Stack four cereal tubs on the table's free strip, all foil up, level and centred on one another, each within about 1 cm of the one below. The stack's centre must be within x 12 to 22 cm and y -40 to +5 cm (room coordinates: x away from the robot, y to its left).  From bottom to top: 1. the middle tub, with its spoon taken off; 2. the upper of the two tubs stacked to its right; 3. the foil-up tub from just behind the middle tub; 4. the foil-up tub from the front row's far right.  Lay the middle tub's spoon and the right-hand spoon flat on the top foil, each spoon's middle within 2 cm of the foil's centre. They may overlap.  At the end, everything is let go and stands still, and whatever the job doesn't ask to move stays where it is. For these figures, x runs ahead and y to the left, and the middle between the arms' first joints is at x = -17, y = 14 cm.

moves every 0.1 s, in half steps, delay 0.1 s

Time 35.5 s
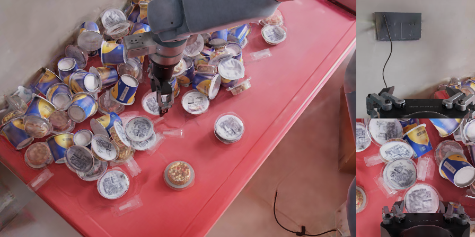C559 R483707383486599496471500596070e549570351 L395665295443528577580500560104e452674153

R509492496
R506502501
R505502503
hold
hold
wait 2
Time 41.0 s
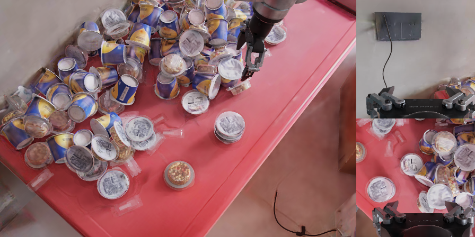C559 R533690402480598500502500600094e591562342 L395665295443528577580500560104e452674153

R549564648501566507500e486578554
R575564645503568504500e492582547
R594562634503566504500e498580539
R606554618504562502500e503576530
R613546600504556500500e506568523
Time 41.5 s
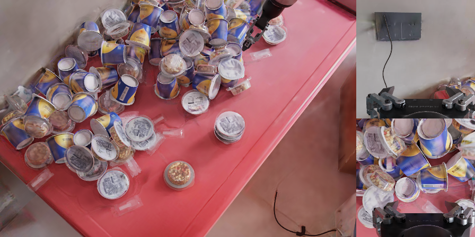C559 R548705436478597514557501582094e588580354 L395665295443528577580500560104e452674153

R602534578504546500500e507556517
R584524556503534499500e508544511
R554514534500520500500e505528507
R521506515500508500500e501512503
R504500504
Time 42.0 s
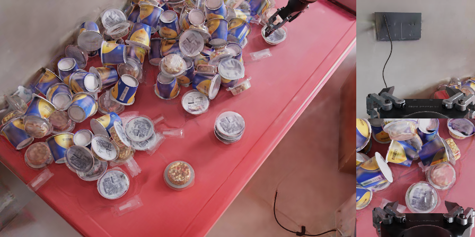C559 R568712451483596522579500561094e589592358 L395665295443528577580500560104e452674153

hold
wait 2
R497512501
R496522504
R497528505
R494524508
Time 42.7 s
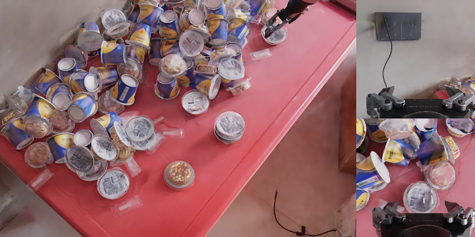C559 R568715452484596522580500560094e588594358 L395665295443528577580500560104e452674153

R494526508e463512511
R494526508e461514512
R504518504502500496476
R508506502501500498476
R503502499500500500482
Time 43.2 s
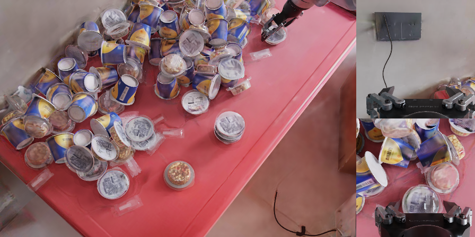C559 R566720454483596522580500560084e582597360 L395665295443528577580500560104e452674153

R503502499500500500492
R503502499500500500492
R503502499500500500492
R505486489
R508472479
R510456467
R510448458e522430475
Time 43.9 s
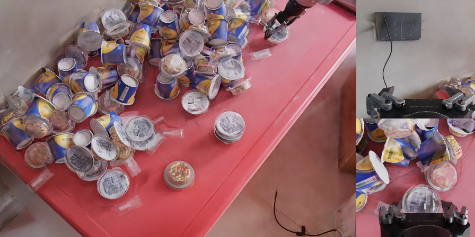C559 R567715451484596523580499560079e585592358 L395665295443528577580500560104e452674153

R508440453e515422470
R511436452
R510438454
R510444454
R508452462e482438473
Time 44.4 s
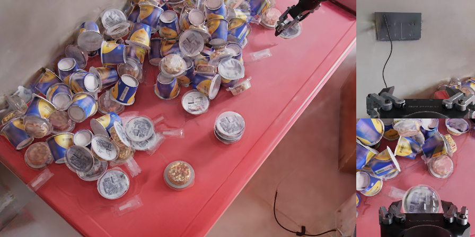C559 R571700441483596523580500560079e591575351 L395665295443528577580500560104e452674153

R507460468e466444478
R510480480
R505498489
R500504496
hold
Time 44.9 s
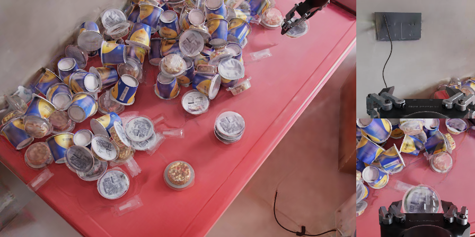C559 R572694436484596522580500560079e588566347 L395665295443528577580500560104e452674153

hold
R490502493500496500490e496498500
R466504478500488500490e487488495
R437508452501478498490e473474491
R407514426502468496490e461462485
R390518398500460496490e450456479
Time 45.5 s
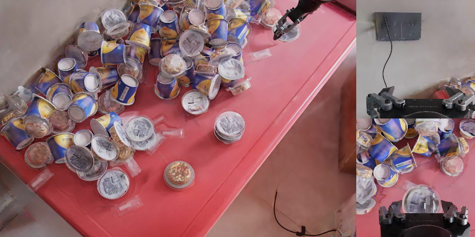C559 R564695431482596522573498568079e584563345 L395665295443528577580500560104e452674153

R383522372499456497490e444452474
R388522349498454499490e439450469
R399524332496456500490e439452465
R415522327494458499490e442456464
R434518333493464501490e448462465
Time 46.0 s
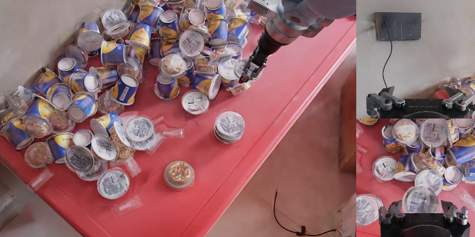C559 R536699399476596515542496591079e570552338 L395665295443528577580500560104e452674153

R452514350495470502490e456468467
R473510381495478502490e466478474
R486506421496486500490e479486483
R497502467498494499490e492494494
R497500492
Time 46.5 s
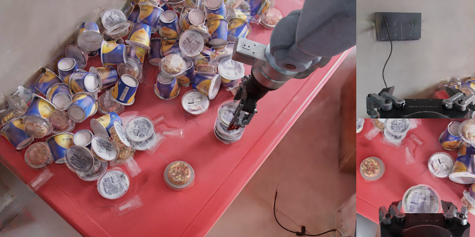C559 R527701371473596506523500597079e561546332 L395665295443528577580500560104e452674153

hold
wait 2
R497512501
R497524501
R500524500
R500514500
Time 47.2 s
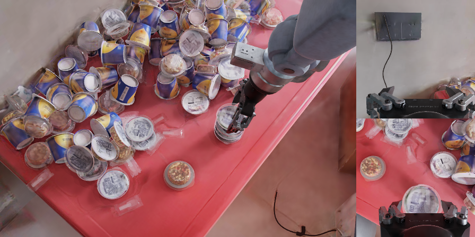C559 R527704370473596506522500597079e561547333 L395665295443528577580500560104e452674153

R499504502500500500514
R499502502500500500514
R499502502500500500511
hold
hold
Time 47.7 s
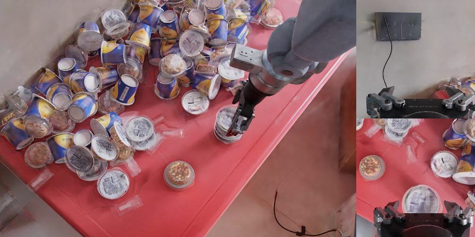C559 R527705370473596506522500598091e560547334 L395665295443528577580500560104e452674153

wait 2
R503484499
R503466499
R508444506500500500460
R512432513500500500460
R520424530503502499460
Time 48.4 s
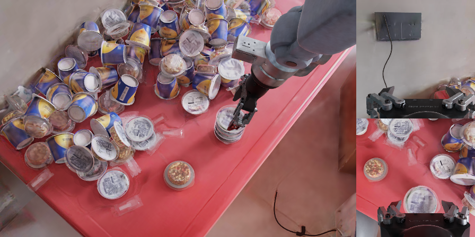C559 R527697370473596505522501598072e562543329 L395665295443528577580500560104e452674153

R527420545503502499470
R533420555502500501481
R535422560502500501491
R534436557
R528446552
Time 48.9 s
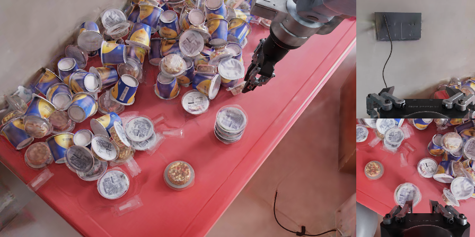C559 R534679380472596505522502598033e567537320 L395665295443528577580500560104e452674153

R517470529
R506488514
hold
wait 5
R501502507e496502503
R499508524502494496500e488510519
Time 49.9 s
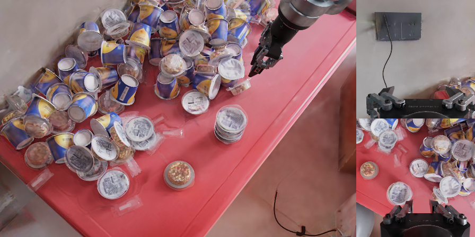C559 R537674386473596506522500598033e568537320 L395665295443528577580500560104e452674153

R495520546503486495500e479524541
R485532569503480495500e473540563
R488544586504476493500e468556578
R491554598504474493500e464570585
R500564603503472490500e467584588
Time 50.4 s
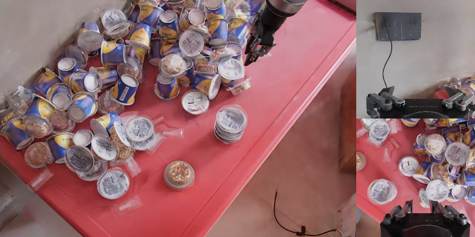C559 R535681400478597504507498600033e562546332 L395665295443528577580500560104e452674153

R510574604502472487500e472596587
R520580602502472487500e477606582
R535582596502474487500e484608572
R551580586503478486500e494608562
R561572575503480486500e502600550
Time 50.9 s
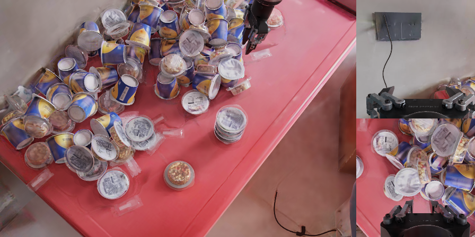C559 R542700423489599500482498598033e556569351 L395665295443528577580500560104e452674153

R562562563502484487500e505592538
R559550552502488487500e508578529
R548536538501490489500e508560520
R527520522500494496500e505536512
R511508510e504516504
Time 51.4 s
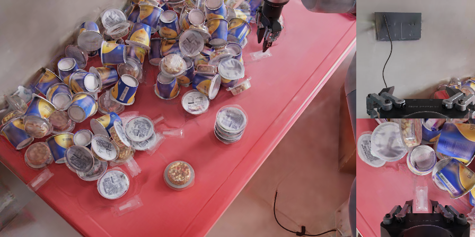C559 R556713436500600500470500595033e557588360 L395665295443528577580500560104e452674153

hold
hold
hold
hold
R499506497
R498510499
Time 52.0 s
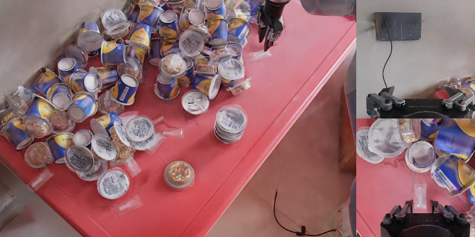C559 R556714436500600500469500595033e558590360 L395665295443528577580500560104e452674153

R498512499
R500508500
R497508501
R497510501
R498512499
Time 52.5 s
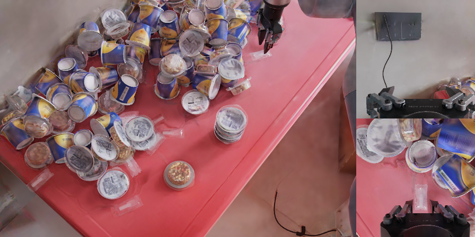C559 R556716436500600500469500595033e557591360 L395665295443528577580500560104e452674153

R497508501
R497508501
R497510501
R498512499
R498508499
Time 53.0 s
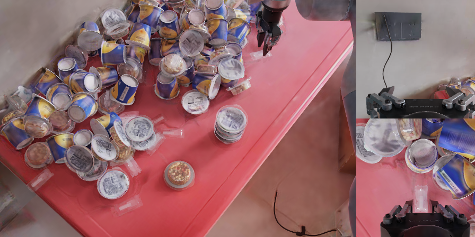C559 R556718436500600500469500595033e557593361 L395665295443528577580500560104e452674153

R497508501
R497510501
R499512502
R499508502
R497506501
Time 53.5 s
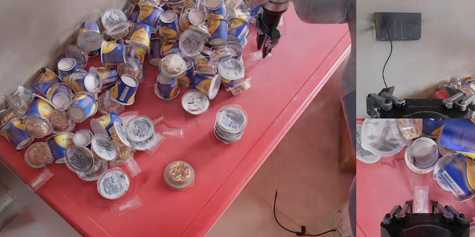C559 R556721436500600500469500595033e557595361 L395665295443528577580500560104e452674153

R497504501
R497506501
R497506501
R497506501
R497504501
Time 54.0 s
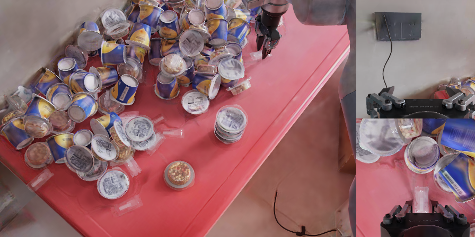C559 R556722436500600500469500595032e557596361 L395665295443528577580500560104e452674153

R500500500
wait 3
R500500500500500500495
R500500500500500500495
R500500500500500500478
R500500500500500500480
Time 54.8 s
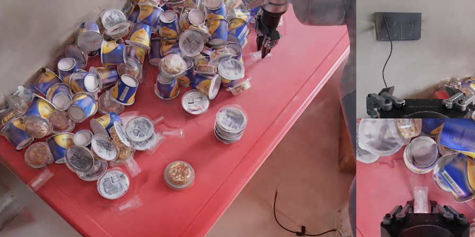C559 R556722436500600500469500595026e557596361 L395665295443528577580500560104e452674153

R500500500500500500486
R500500500500500500492
R500500500500500500492
R500500500500500500492
R503486490
R505470480
R509452469
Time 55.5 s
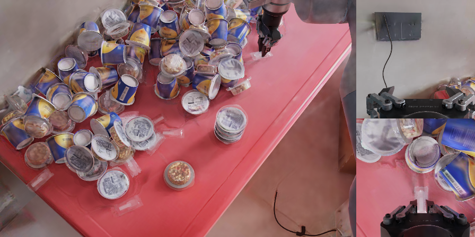C559 R557720435500600500469500595017e557593361 L395665295443528577580500560104e452674153

R508444462
R509438455
R511436452
R511438452
R512440454
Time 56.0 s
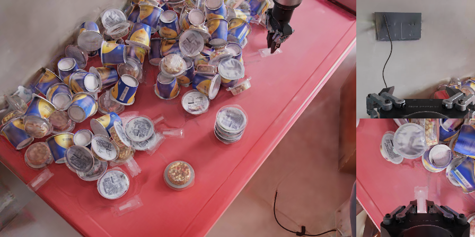C559 R560705426500600500469500595017e560575355 L395665295443528577580500560104e452674153

R510450462
R508458471
R505478482
R501492494
hold
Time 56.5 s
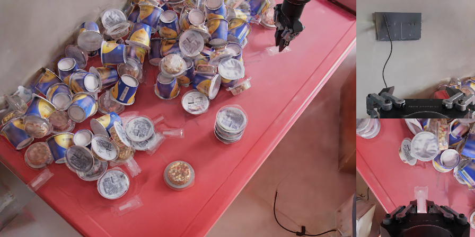C559 R561696419499600500469500595017e562564348 L395665295443528577580500560104e452674153

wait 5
R488500496501502503490e496496498
R452502485503510508490e491486491
R406504464504520513490e485474481
R373506436503526517490e479462471
R367504408500530518490e476456463
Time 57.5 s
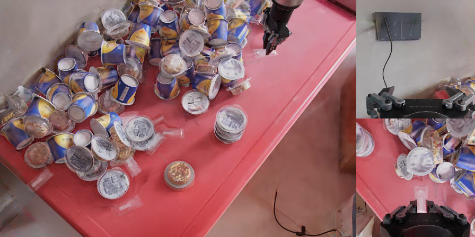C559 R549696415494600504480495598017e560560345 L395665295443528577580500560104e452674153

R383504385496534512490e475452456
R408506362494536504490e476450450
R437506350491534496490e477452448
R473506345488528489490e480458450
R498506358489522486490e485464454
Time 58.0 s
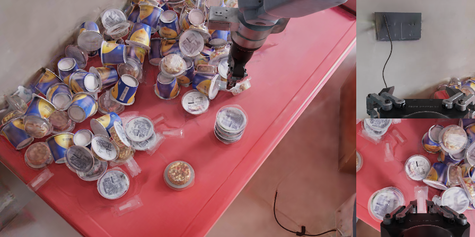C559 R526697387491600505512496599017e554548334 L395665295443528577580500560104e452674153

R511504385491516487490e489472463
R510502422494508490490e494484477
R505500469497504496490e497494492
R498500490
hold
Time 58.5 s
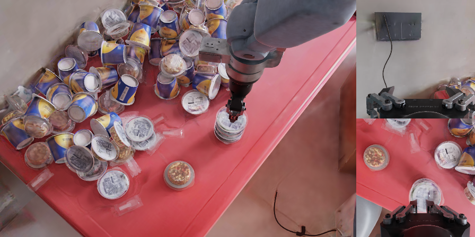C559 R528697367500600500523500597017e551543327 L395665295443528577580500560104e452674153

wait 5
R500508500
R500516500
R501522498
R496522498
R496516498
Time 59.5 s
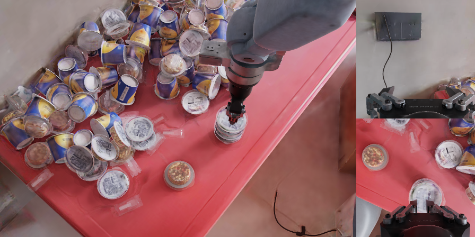C559 R528700367500600500523500597018e550544329 L395665295443528577580500560104e452674153

R497510501
R497504501500500500514
R496502503500500500505
R496502503e508504506
hold
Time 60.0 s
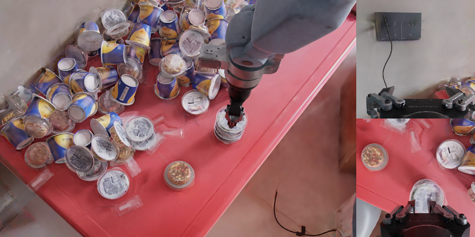C559 R528701367500600500523500597024e550545330 L395665295443528577580500560104e452674153

hold
hold
hold
R499480502
R500460500
R507438495500500500540
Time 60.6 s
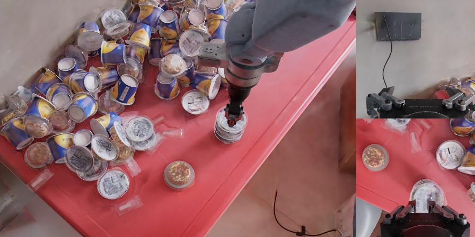C559 R527699367500600500523500597022e552544329 L395665295443528577580500560104e452674153

R519428485500500500540
R526432480500500500540
R528442476500500500540
R518468482500500500540
R506490492500500500528
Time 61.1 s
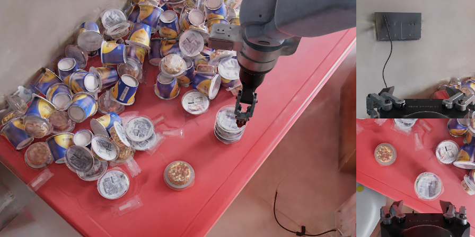C559 R531684363499600500522500597083e559536317 L395665295443528577580500560104e452674153

R504500496498500499513
R504500497
hold
hold
hold
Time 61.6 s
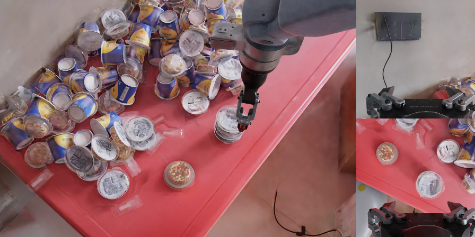C559 R532683363499600500522501597103e560535316 L395665295443528577580500560104e452674153

hold
hold
hold
hold
hold
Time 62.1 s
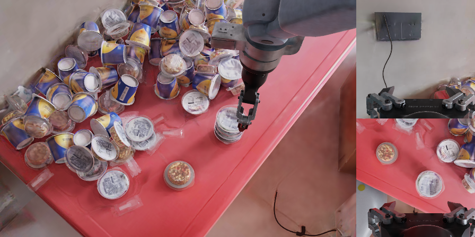C559 R532683363499600500522501597103e560535316 L395665295443528577580500560104e452674153

hold
hold
hold
hold
hold
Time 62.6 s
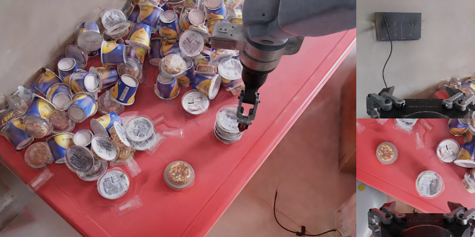C559 R532683363500600500522501597103e559535316 L395665295443528577580500560104e452674153

done
